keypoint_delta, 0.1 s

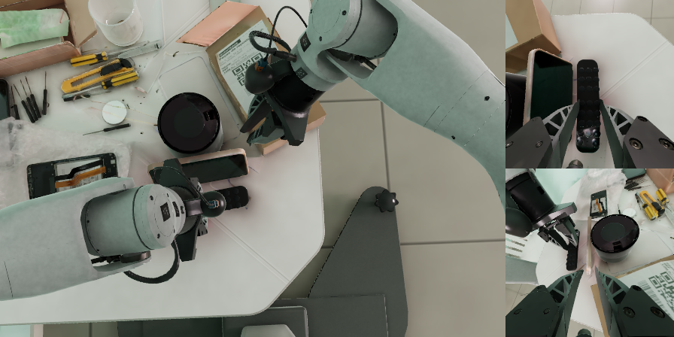R -6 877 214, -51 78 -36, -19 31 93, 26. L -79 951 118, 27 94 20, 18 15 -97, 34. Camera 993, 0 98 18, 100 0 0

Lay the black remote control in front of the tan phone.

R500500500501498496499501504 L499503502495496535507506468
